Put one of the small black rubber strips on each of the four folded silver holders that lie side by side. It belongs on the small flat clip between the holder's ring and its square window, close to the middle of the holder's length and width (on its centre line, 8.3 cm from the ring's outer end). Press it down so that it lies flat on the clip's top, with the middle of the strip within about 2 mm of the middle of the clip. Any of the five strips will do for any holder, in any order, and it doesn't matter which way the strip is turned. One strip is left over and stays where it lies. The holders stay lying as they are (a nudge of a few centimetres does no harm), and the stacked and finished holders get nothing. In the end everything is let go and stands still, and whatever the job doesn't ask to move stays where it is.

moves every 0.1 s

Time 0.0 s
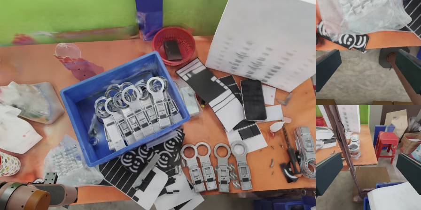C572 R638685227500536593600499500078e650660076 L426689242500600496600500503078e425667182

L505501501501503500500
L508500502502506500500
R500498499 L519501503504514500495
L529503505506520499495
L536505506507523498494
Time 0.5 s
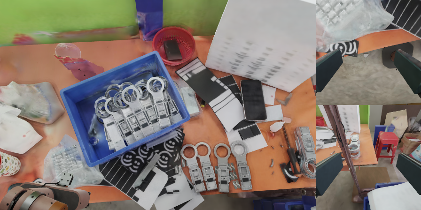C572 R638685227500536593600499500078e650660076 L436690243501600503598500480073e426669180

L539505505508525498495
L539505505508526497493
L539506505507526496494
L539507504507525496493
L538508504506525495494
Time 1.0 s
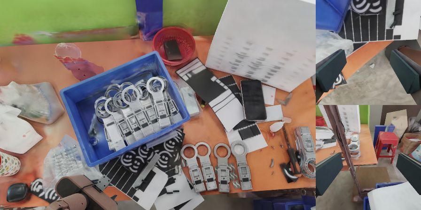C572 R638685227500536593600499500078e650660076 L458694246512598514577499437062e426671176

L538509505505525495493
L537510505505525495495
L536513504505524494494
L534515504504523493495
L527517503502518495495
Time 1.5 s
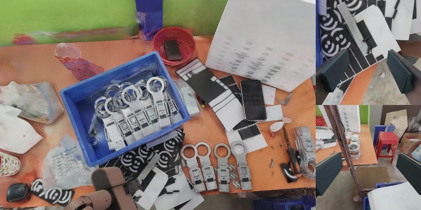C572 R638685227500536593600499500078e650660076 L478700248529595513542499409053e425672175

L519519503501513497500
L508517502501507498500
L500514501
L498507501
L498502501
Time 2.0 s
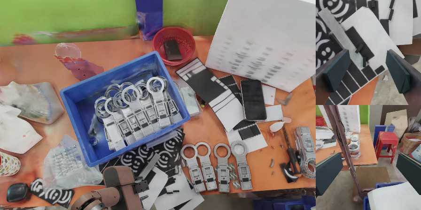C572 R638685227500536593600499500078e650660076 L483707248533594510533499406051e424672174

L498500502
L497499502
L498499501
hold
hold
hold
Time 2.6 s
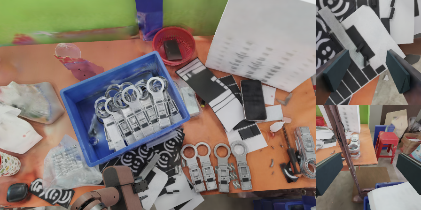C572 R638685227500536593600499500078e650660076 L482707248533594510533499406051e424672174

L498502501500500500485
L497505502500500500485
L496509503500500500476
L496512503500500500480
L497513501499500500490
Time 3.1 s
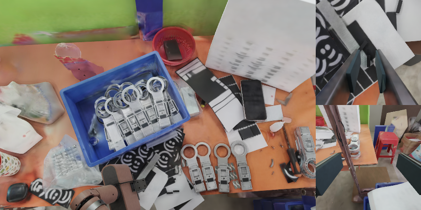C572 R638685227500536593600499500078e650660076 L481711249533594511533499406019e423673173

L499513500499500500494
L500509500
L500505500
L500502500
hold
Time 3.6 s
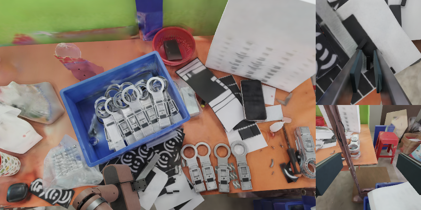C572 R638685227500536593600499500078e650660076 L481714249533594510533498406015e423673172

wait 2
L500502500
L500504500
L500503500500500500495
L499502500500500500495
L499502500500500500495
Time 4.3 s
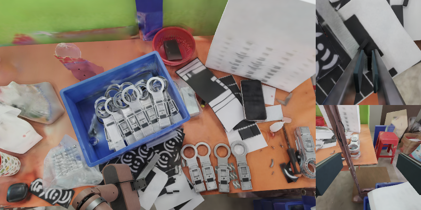C572 R638685227500536593600499500078e650660076 L481714250533594511533499406009e423673172

L500502499500500501495
L500502499500500501495
L500502498
L500502498
L500502498
L500502498499500500506
L499502498
L500501498
L500502498
L500502498
L500502498
L500502498
L502495499
